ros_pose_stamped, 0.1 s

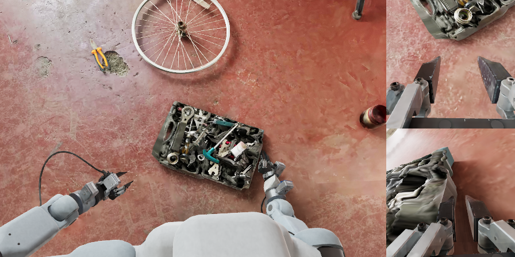R 354 -279 15, 88 4 -47, -20 -87 -45, 14. L 247 290 213, 39 -54 -74, -81 -58 -1, 42. Camera 120 47 1452, 24 -1 -97, -5 -100 0
right_pose: {position: {x: 0.3538, y: -0.2791, z: 0.0147}, orientation: {x: -0.833, y: 0.204, z: -0.492, w: 0.147}}
right_gripper: {position: 0.0142}
left_pose: {position: {x: 0.2465, y: 0.2899, z: 0.2132}, orientation: {x: 0.829, y: -0.429, z: 0.320, w: 0.162}}
left_gripper: {position: 0.0416}

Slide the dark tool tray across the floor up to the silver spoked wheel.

right_pose: {position: {x: 0.3716, y: -0.2467, z: 0.0258}, orientation: {x: -0.829, y: 0.190, z: -0.496, w: 0.174}}
right_gripper: {position: 0.0150}
left_pose: {position: {x: 0.2466, y: 0.2898, z: 0.2131}, orientation: {x: 0.829, y: -0.428, z: 0.320, w: 0.162}}
left_gripper: {position: 0.0418}
